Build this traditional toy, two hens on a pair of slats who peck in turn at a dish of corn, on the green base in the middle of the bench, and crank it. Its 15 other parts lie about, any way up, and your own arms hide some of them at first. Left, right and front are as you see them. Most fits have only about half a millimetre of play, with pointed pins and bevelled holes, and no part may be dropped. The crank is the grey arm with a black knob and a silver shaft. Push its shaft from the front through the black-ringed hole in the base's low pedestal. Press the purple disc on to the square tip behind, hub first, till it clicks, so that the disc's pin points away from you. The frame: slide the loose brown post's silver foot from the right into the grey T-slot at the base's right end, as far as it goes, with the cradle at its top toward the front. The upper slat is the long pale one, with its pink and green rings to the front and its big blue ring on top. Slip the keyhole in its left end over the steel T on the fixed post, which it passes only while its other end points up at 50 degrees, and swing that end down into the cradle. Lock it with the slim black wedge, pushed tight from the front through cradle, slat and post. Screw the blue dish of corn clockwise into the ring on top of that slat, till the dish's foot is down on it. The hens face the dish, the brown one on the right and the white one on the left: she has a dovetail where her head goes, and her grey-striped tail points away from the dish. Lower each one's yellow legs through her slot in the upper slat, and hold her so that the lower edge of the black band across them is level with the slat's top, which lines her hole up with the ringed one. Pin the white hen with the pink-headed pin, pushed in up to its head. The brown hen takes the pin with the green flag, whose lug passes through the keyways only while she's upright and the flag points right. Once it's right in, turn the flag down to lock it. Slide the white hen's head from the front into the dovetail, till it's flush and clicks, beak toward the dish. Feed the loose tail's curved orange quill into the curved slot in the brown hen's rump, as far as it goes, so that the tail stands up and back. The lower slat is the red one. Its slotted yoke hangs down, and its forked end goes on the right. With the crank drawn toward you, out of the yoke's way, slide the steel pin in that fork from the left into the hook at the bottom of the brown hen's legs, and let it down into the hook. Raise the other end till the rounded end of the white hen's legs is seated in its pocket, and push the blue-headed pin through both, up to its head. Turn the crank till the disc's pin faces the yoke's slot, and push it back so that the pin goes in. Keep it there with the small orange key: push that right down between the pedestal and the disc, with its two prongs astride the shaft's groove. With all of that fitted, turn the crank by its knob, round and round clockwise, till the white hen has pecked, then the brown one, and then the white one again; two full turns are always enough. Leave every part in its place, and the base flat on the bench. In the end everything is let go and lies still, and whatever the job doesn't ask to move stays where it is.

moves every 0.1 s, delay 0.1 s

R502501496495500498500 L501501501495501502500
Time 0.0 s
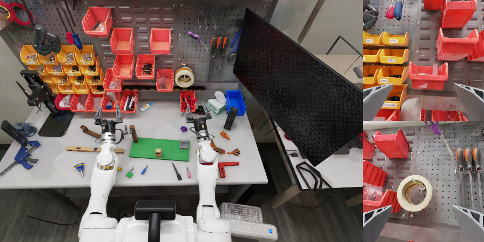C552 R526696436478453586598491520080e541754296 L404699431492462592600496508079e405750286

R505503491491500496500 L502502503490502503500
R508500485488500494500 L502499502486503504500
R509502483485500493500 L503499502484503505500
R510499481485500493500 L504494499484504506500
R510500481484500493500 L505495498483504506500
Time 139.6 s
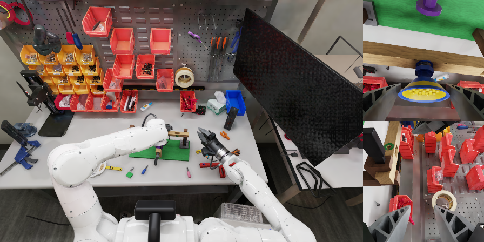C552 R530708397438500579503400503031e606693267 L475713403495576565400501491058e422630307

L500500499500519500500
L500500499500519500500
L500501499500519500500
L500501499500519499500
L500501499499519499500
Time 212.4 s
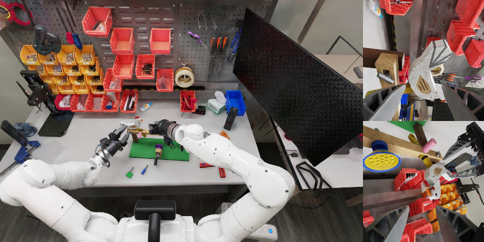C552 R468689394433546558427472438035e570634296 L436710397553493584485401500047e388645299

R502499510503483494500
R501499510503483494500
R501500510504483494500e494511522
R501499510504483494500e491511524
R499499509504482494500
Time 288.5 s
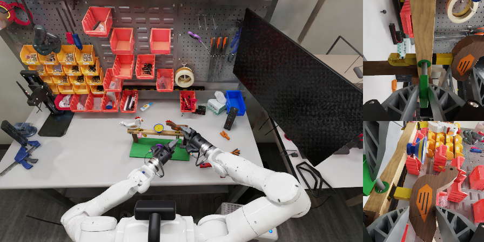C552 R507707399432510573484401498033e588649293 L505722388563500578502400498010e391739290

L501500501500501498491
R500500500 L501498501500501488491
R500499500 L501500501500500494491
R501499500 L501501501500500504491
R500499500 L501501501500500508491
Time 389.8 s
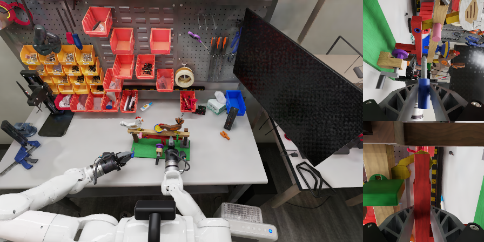C552 R490733401493500600500600500018e547759272 L446727369586503551497401510014e369666279

L516509523505503500490
L506503518504500499490
L508507515503501500490
L510510514502502501490
L507509508
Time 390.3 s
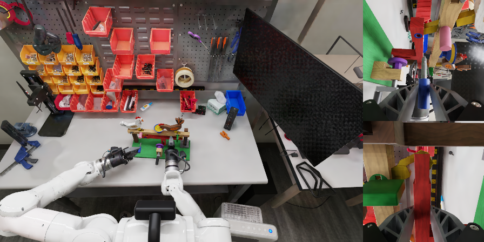C552 R490733401493500600500600500018e547759272 L452730378588500548497400504014e367678285

L504506508501500501490
L503503511
L503502511501501501490
L502503509
L502502508501500500490
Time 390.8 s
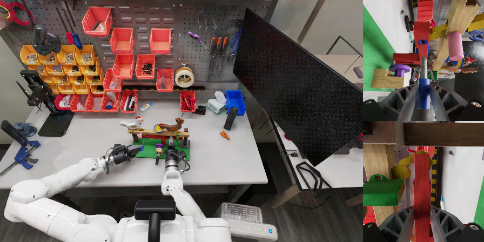C552 R490733401493500600500600500018e547759272 L455732382588500547499400502014e371676295

L502502507
L502502507501500500490
L502502508502501500490
L501501505
L500501502e499503499
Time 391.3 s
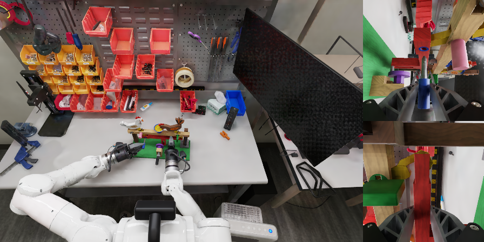C552 R490733401493500600500600500018e547759272 L456733386589499546499400500014e373676300

hold
hold
hold
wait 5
L500500504500499499490
R501499500499501501490 L500500508499498498490
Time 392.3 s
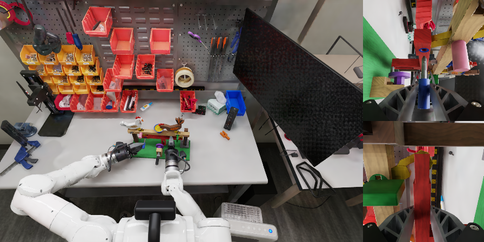C552 R490733401493500600500600500018e547759272 L456733386589499546499400500014e373677300

L501500508
R500499500 L502500507
L501499507
L500499507
R500500500 L500499507
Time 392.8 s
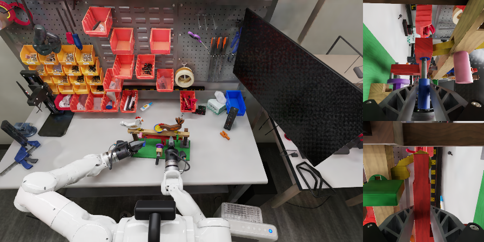C552 R490733401494501600499600499018e546759272 L456733390588498547497400501014e374678302

L500500507e500505501
L500500507e500506501
R500499499 L500500507
L500500504
hold
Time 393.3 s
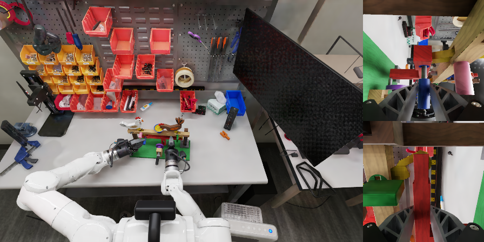C552 R490733401494501600499600499018e546759272 L456733392588498547497400501014e374679304

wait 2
L500499502
R501499500 L499498503499500501490
L499499504499500504490
R500499500 L500499504500500506490
L500499504500500498490
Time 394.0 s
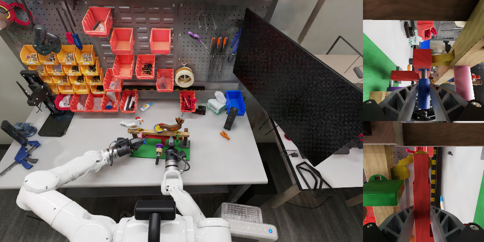C552 R490733401494501600499600499018e546759272 L456733394588501547501400502014e375678304

L500498504500500490490
L500499505500500495490e501510505
L500500506501500503490e497502496
L500499506501500507490
L500499505501500507490
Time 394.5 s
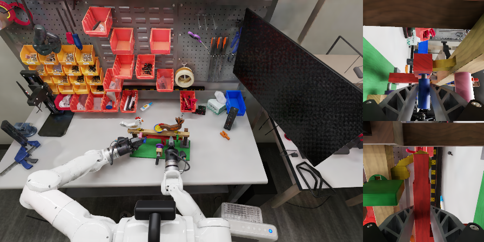C552 R490733401494501600499600499018e546759272 L456733395588499547498400502014e375680305

L500499505500499499490
L500498505500499490490
L500499504500500492490
L500499503
L500499503
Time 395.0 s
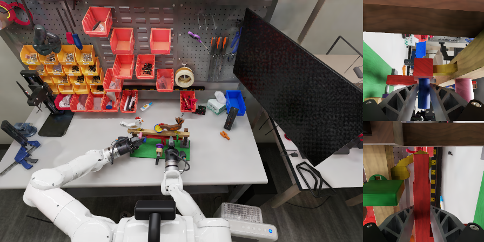C552 R490733401494501600499600499018e546759272 L456733397588495547493400502014e376682307

L500499503
L500499502
L500499502
L500499502
L500499502
L500499502
L500499502
L500499502
L500499502
L500499502
R500499499500500499514 L500499502
R500499499500500499509 L500499502
R499500499500500500507 L500499502
R495501499 L500499502
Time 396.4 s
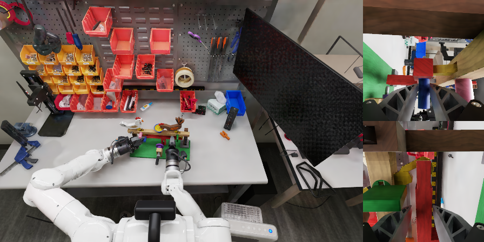C552 R492733402495500600500600500027e546759272 L456733397588495547493400502014e377682307

R495501499
R496501499
R497501499
hold
hold
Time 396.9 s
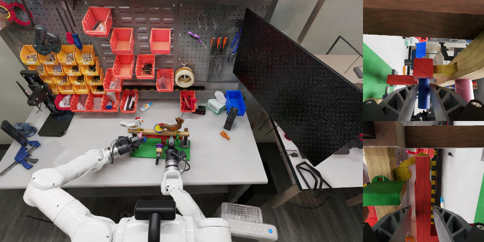C552 R491733401495501600499600499027e546759272 L456733397588495547493400502014e377682308

hold
L498500500
L497501500
L495502500
L494503500
L493503500
L493502500
L492502500
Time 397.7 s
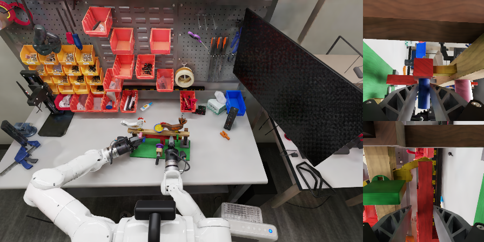C552 R490733401495501600499600499027e546759272 L455733397588495546493400502014e377682308

L492502500e496506494
R501500487 L494502500e496506494
R502499474 L497501500
R491491475502496498509
R478483483503491498509
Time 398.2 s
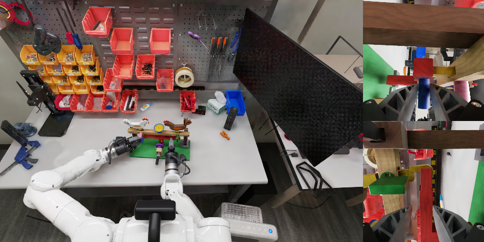C552 R490733395493500600500600499029e548759269 L453734397588495547493400502014e376684306

R479482490503492498505
R478481493503492498500
R473480494504490498500
R471477494504489498500
R482486497502493498500
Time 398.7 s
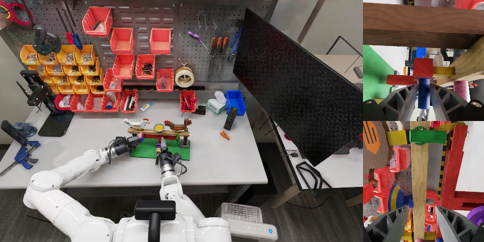C552 R477723390477495597504600506035e550759271 L453734397588495547493400502014e375684306

R481485496503493498500e497500508
R474483494503491497500e496500510 Le497504496
R470478493503489498500 Le497504495
R481484496502493499500
R481487494502493497500
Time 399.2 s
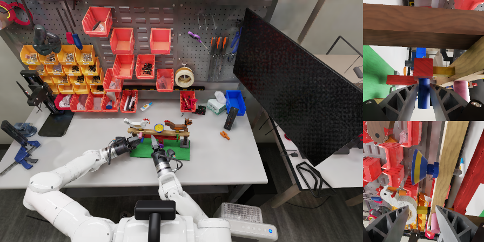C552 R465715388463492592507599511035e549758277 L452734397588495547493400502014e375685305

R472487489502489495500
R473485489502489495500
R474489487501488493500
R470492483500487490500
R481493488501492493500
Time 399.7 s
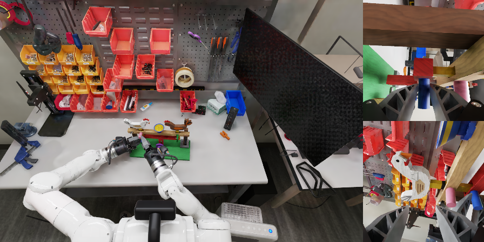C552 R452711382445496583516598515035e549757285 L452734397588495547493400502014e375685305

R483496487500491492500
R478503482498488488500
R482504481499489486500
R487507481498490485500
R495512483497492484500
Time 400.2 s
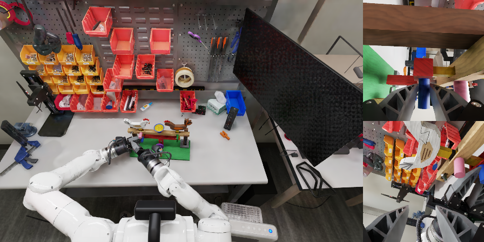C552 R442713374431511572533593517035e549753295 L452734397588495547493400502014e375685305

R501514485497494483500e497492518 Le497504496
R508518488497496482500e499492516 Le497504496
R512520489497497483500
R519522491496498483500
R523525492495498482500
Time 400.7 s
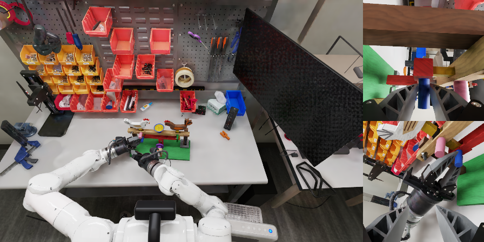C552 R445723367433538564559579515035e549748304 L452734397588495547493400502014e374686304

R515513497498499490500
R517511498498501491500e517485514
R525518497496501488500e523479517
R525516498497501488500
R525516499497502489500
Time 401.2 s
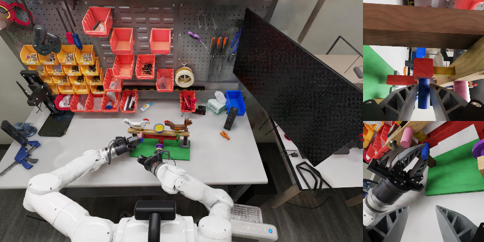C552 R455733365444556561576565510035e556741311 L452734397588495547493400502014e374686304

R528519498496502489500e534465518
R530518500496502489500
R519510501498501492500
R513510502497501496500e519478506
R514512503496502498500e521480502
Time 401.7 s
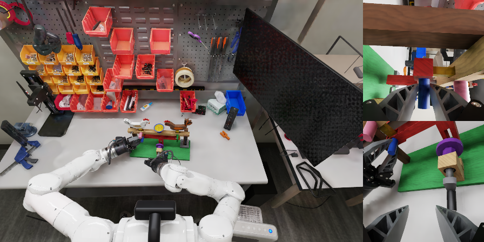C552 R466741364455568558585553504035e567730316 L452734397588495547493400502014e374686304

R516512505496503498500
R512510502496502499500
R509508502496501499500e514484501 Le498504496
R508507501497501499500e515479503 Le498504496
R509505503
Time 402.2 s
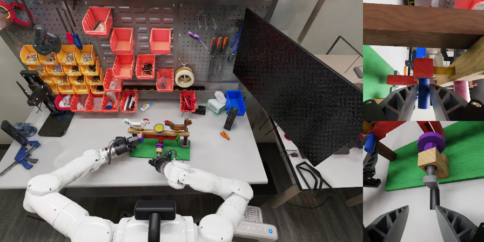C552 R472746365458572555586551499035e574723316 L452734397588495547493400502014e374687304

R507506501498501499500
R506506500497501499500e509485502
R506506501497501499500e510481502
R506503502
R503501500
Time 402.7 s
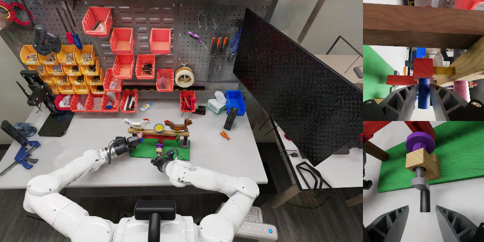C552 R474748366460574553587550496035e578716317 L452734397588495547493400502014e374687303

hold
hold
hold
R498506503
R495511507
R495512508
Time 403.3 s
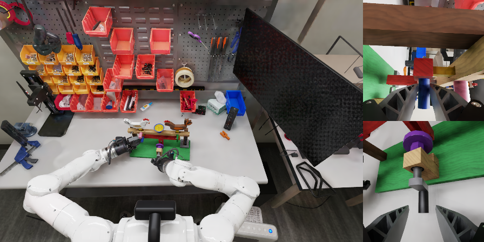C552 R474750367460575553587550495035e579716317 L452734397588495547493400502014e374687303

R497508506e501492504
R497506505e502488505
R499506505
R498507504
R497506505
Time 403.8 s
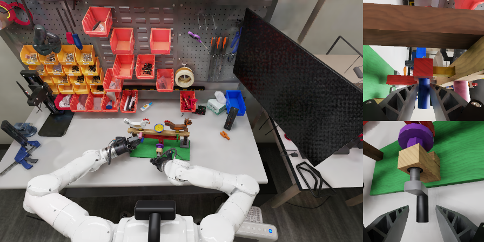C552 R472754369460575553587550495035e578714318 L452734397588495547493400502014e374687303

R497505505
R498504504e499493504
R498502503501500500465e500492503
R501501502500500499465
R501501501500500500478
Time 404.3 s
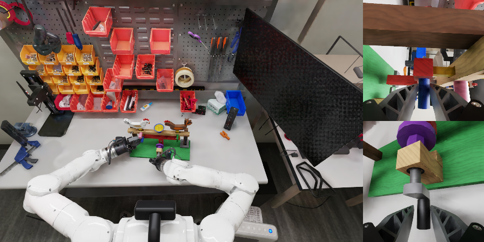C552 R471755371460575553587550496019e577713319 L452734397588495547493400502014e374687303

R501500500500500500484
R501500500500500500484
R500500500500500500484
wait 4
R506500500
R511500500
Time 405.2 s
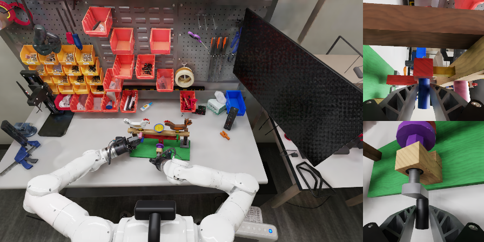C552 R472756371460575553587550496017e578712319 L452734397588495547493400502014e374687303

R512500499
R506499501
R502500504
R500500507
R500500508e499493504
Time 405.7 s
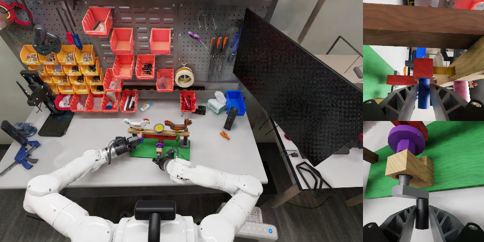C552 R475755372460575553587550496017e581711317 L452734397588495547493400502014e374687303

R500500507e499493504
R501500507
R501500505
R500500502
hold
